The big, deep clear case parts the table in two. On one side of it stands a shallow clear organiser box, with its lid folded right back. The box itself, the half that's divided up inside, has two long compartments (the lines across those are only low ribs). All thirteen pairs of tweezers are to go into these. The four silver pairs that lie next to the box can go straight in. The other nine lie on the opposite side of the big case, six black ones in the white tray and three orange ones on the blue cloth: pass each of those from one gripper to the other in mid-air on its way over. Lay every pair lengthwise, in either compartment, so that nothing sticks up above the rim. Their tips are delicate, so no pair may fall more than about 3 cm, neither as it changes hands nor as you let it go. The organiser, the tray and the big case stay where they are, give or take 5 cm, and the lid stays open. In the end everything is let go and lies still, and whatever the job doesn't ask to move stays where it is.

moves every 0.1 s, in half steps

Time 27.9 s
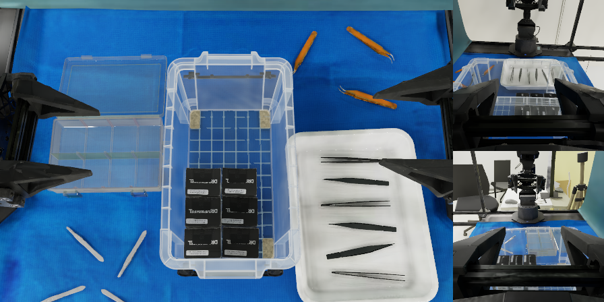C573 R538612288400496504504499600070 L459622289600506497498494400070

R495502504503502495465 L501504498501500503465
R489502510507504493465 L502510497503502507465
R476502523515506483478 L503522492506504513478
R467494534522510480495 L505530489507506519495
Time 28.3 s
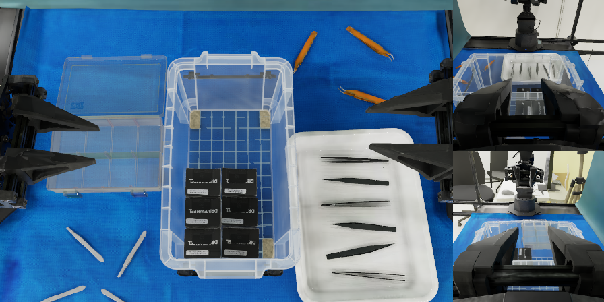C573 R535615290400505506506493600036 L458625289599511497497496400035

R463494545528512475500 L507534485510506522500
R460496548528512470500 L505534484510508522500
R463498552527510468500 L504530482510508522500
R464498553527508468500 L503530483512508522500
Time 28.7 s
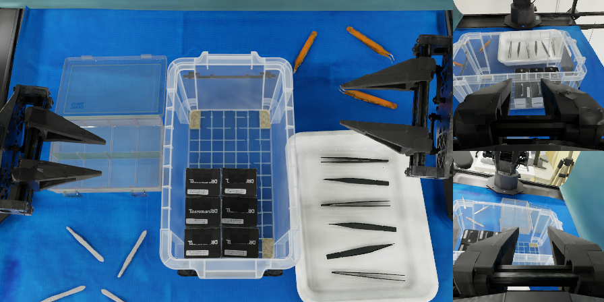C573 R530617297403521514509476597036 L459633287597525495495500400035

R468500555525506468500 L503528480512510522500
R470500556522504469500 L500530481512510522500
R473500559519504469500 L497530482512510522500
R475502560518504467500 L496526483511510521500
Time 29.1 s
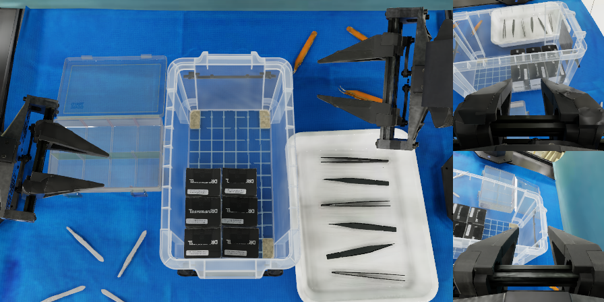C573 R524622308412542522502458591036 L458641284591541492489506401035

R479506560518502467500 L496526483511512521500
R483506562519498465500 L494526482511512521500
R486506564518496464500 L492524483509512520500
R489508564515496465500 L491524485511512521500
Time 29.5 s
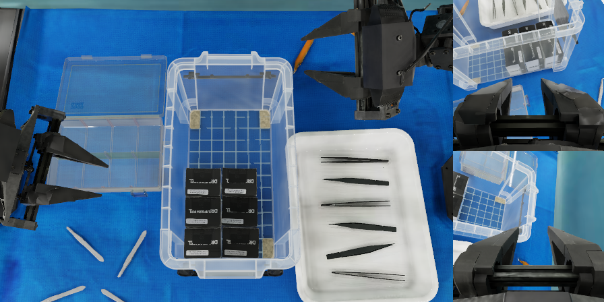C573 R521626317423558526490449585036 L456647282584553491482511402035

R493508564512494465500 L489522484511512521500
R495512565513492464500 L489524484511512521500
R500512564511490464500 L488522481509514520500
R503512563508488465500 L487522483509514520500
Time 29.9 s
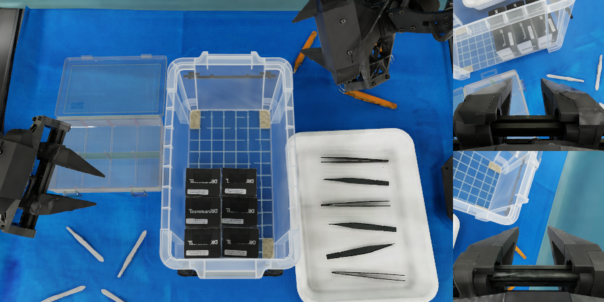C573 R520632328439574527472447580036 L453654280575565489474514404035

R508514564505484465500 L486520482509514520500
R509516562503484464500 L484518481509516520500
R512520560498482466500 L482518479507518519500
R513518558497480467500 L482516479506518518500
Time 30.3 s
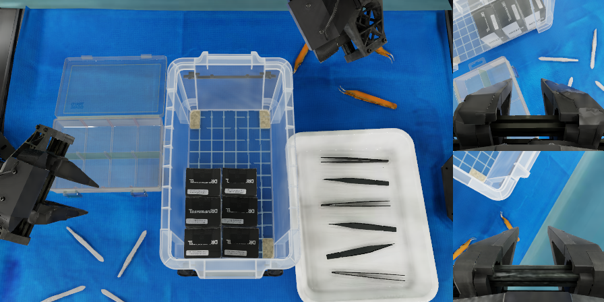C573 R523641340459589522448458574036 L448660278563577487462515409035

R519520557493478470500 L480518478504518519500
R520522555492476471500 L480516476504518519500
R522526551488476474500 L477516472503518518500
R523528550484474476500 L477516472501520517500
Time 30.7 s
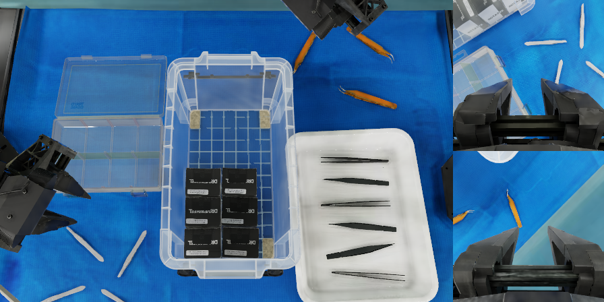C573 R526648348475596512431473567036 L444664275552584484453513413035

R524532545481472481500 L477514472499520516500
R526538545478472482500 L476514471498520518500
R524544536479474489500 L478512467496520514500
R521544530478478493500 L480512468494518513500
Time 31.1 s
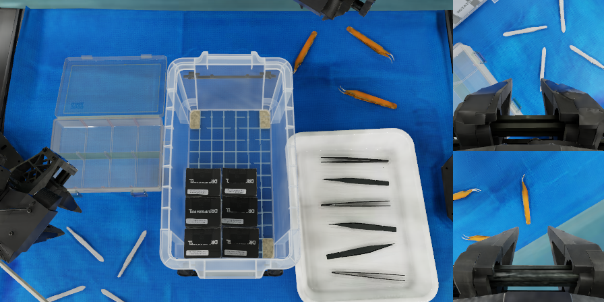C573 R532661356489599493416495554036 L439669270539589477440506420035

R517534522483482497500 L484510473494514510500
R509528512488488500500 L489512479496510507500
R501522506495494504500 L495514485498506503500
R497516501499496506500 L495516490
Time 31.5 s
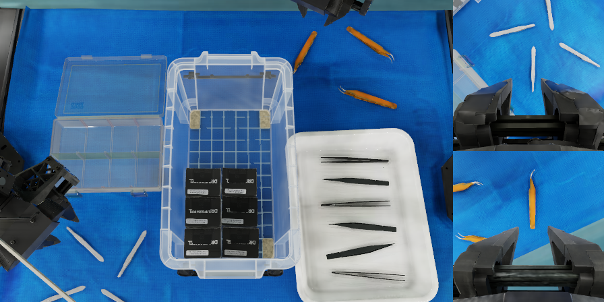C573 R534670358492599485413501548036 L437671267535590474437502423035

R500514500499498506500 L495514492499504502500
R502512497 L494512494
R504506498498498503500 L496510495
R503502499 L496510495
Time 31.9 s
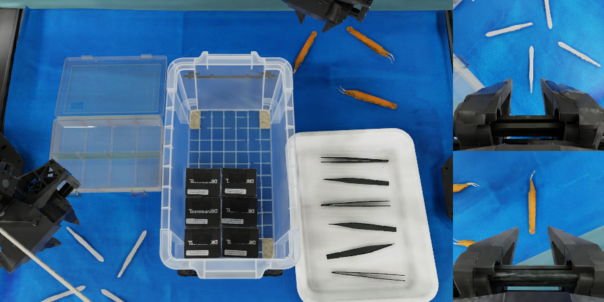C573 R534674358492598483412501548036 L437673267534590474436502423035

R503500499 L496510495
R503500499498498503500 L496510495499504502500
R503500499 L494510494
R503496499 L496506495
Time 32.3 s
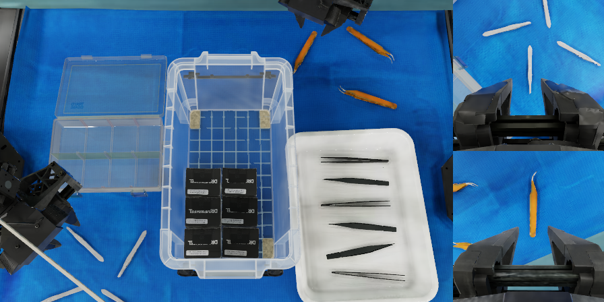C573 R535677358492598482411502546036 L437675266533590473435501424035

R501488498 L498502496
R499486497 L497502498
R499484497 L497502498
R501482498 L497502498
R502484497
R502484497
R500482500
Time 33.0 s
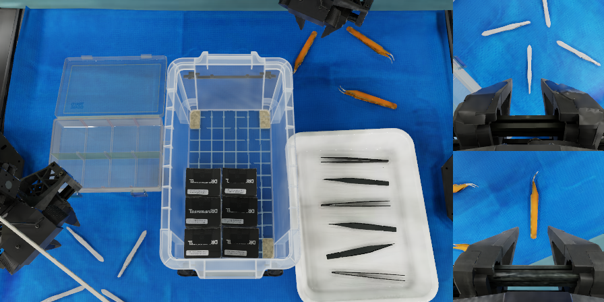C573 R535678358492598481411502546036 L436675266533590473435501424035

R499480502
R499482502
R499482502
R499480502
R499482502
R499482502
R499480502 L498518499501500503492
R499480502 L497536498504500505492
R501482503 L497560498506500509495
R500482500 L495576497510500511500
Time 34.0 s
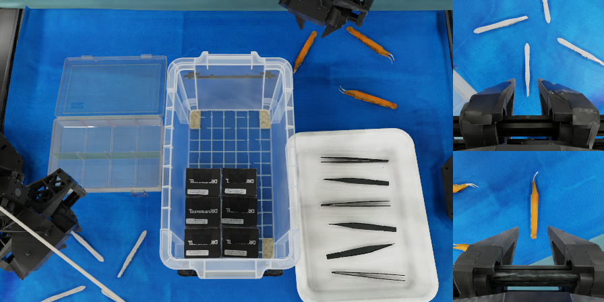C573 R535678358492598481411502546036 L436681266530592474434500425027

R500482500 L496554500506498509500
R500482500 L497542501504500505500
R499480502 L499540502
R499480502 L496534502
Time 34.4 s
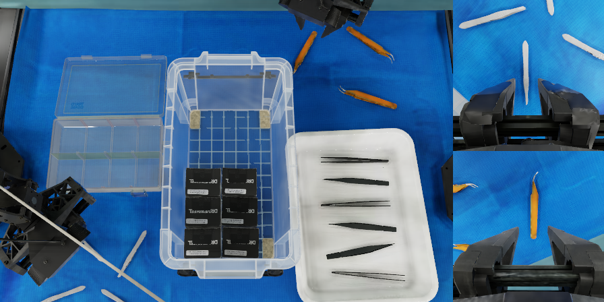C573 R535678358492598481411502546036 L436691265527594477434501425027

R499482502 L499522502
R499482502 L499514502502498501495
R499484502 L497510501502498501495
R501486503 L497508501500498500491
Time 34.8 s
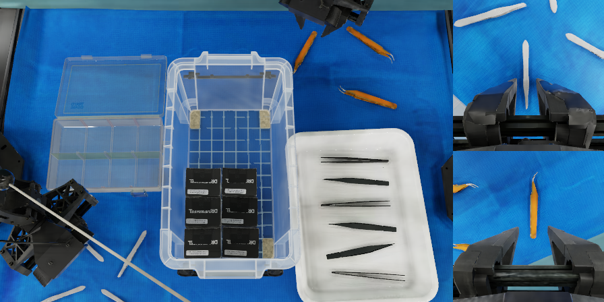C573 R535677358492598481411502546036 L436693265527594478434501425022

R502488501 L496508502500498500493
R499486502 L496506502499498502489
R499486502 L497502501501500503492
R499486502 L496502502
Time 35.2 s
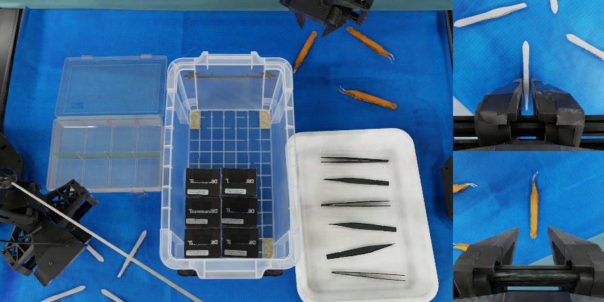C573 R535677358492598481411502546036 L436694265527594478435501424009

R499486502 L496502502
R500488500
R499490502
R500492500 L497502501499498502491
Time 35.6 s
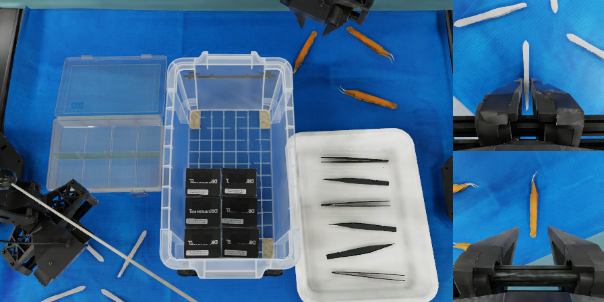C573 R535677358491598481411501546036 L436694265527594478434501425008

R499492502 L497502501499498502491
R500492500 L497502501500500500494
R500492500 L496502502502500501494
R500492500 L496502502502500501494
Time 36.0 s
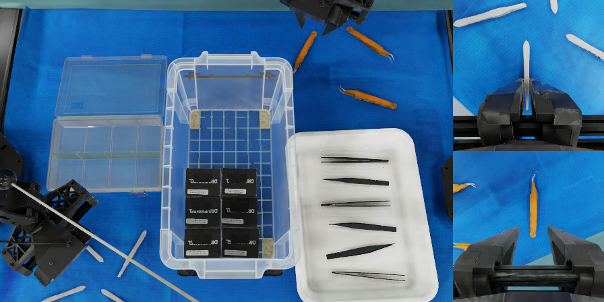C573 R535677358491598481411501546036 L436694265527594478435501424006

R500492500 L496488502
R500492500 L496474502
R500494500 L505448510497492501494
R500492500 L517428518494484499494
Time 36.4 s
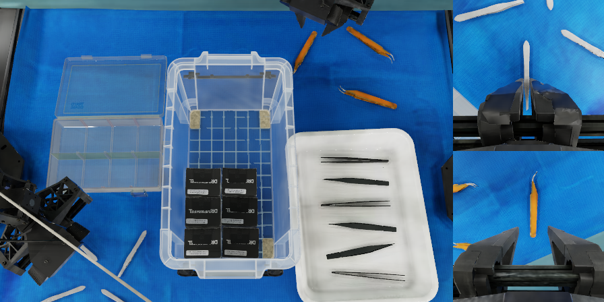C573 R535677358491598481411501546036 L434689266525594478437499423006

R500492500 L527428533491472499494
R500492500 L531436541490464501494
R500494500 L535444546489460503494
R500494500 L537446547487460502494
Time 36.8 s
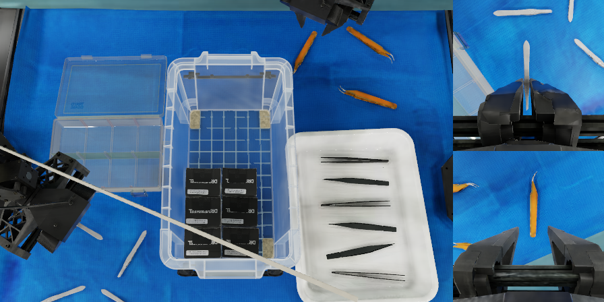C573 R535676358491598482411501546036 L438679273527594478453492412006

R500494500 L538448549488458500494
R500496500 L538450552488458500494
L540450553488458500494
L540452553488458500494
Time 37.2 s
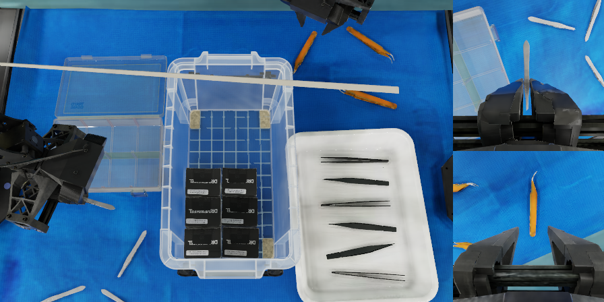C573 R535676358491598482411500546036 L442673281530593478473486405006

L537456551488462500494
L534464544490468501494
L530470540491472499494
L522478525494482499494
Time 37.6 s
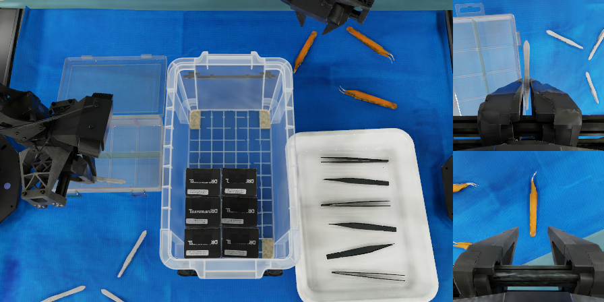C573 R535676358491598482411500546036 L447668289532592479494479402006

L520486524497488498494
L520494522499490497494
L520494524499490497494
L520494522498492496494
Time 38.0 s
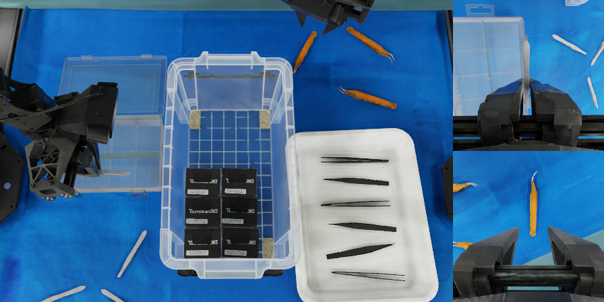C573 R535676358491598482411500546036 L448668291532592479499478402006

L520494522498494496494
L518496523500494496494
L518494523500494496494
L517492518500494496494
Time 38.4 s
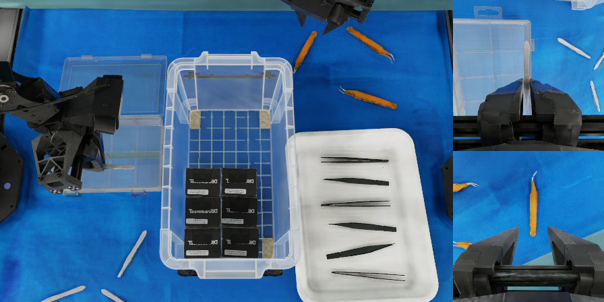C573 R535676358491598482411500546036 L449670294532592479501477403006

L513490513
L511490509
L513488510
L511490509
L514488508
L512490507
L511490509
L511488509
L509490508
L511488509
L509488508
L511490509
L509490508
L510504511
L509520515
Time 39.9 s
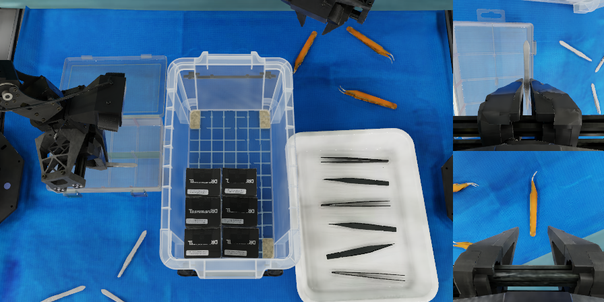C573 R535676358491598482411500546036 L450670295533592479502477403006

L508546514
L504566512501498498494
L503568507
L502562501
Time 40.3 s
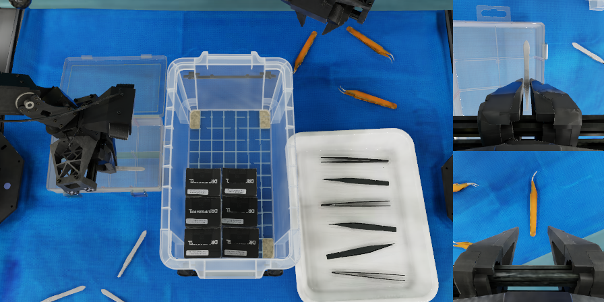C573 R535676358491598482411500546036 L451680296534592479501478403006

L501550498
L500540496
L500526496
L500518496
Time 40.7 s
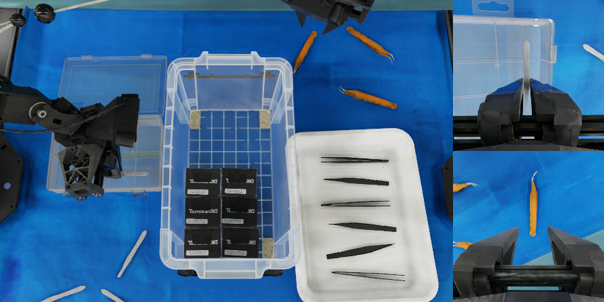C573 R535676358491598482411500546036 L451688295534592480503478403006

L499508497499500497514
L498502499499500497507
hold
hold
